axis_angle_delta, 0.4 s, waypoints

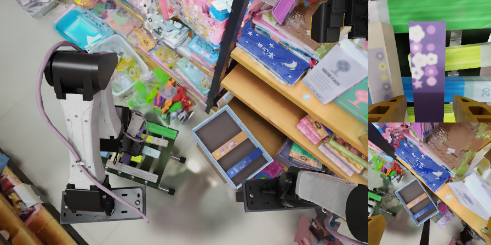R 273 -279 308, 45 -2 -89, -2 -100 1, 94. L 203 196 -194, 19 -8 -98, -41 -91 0, 42. Camera -2 27 704, 28 -2 -96, -6 -100 0

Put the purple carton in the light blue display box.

right position: 0.0 0.0 0.0; rotation: 0.09 -0.86 0.49 0.1
left position: -0.1 0.1 -0.1; rotation: 0.96 -0.01 0.29 0.1; gripper: 3.3
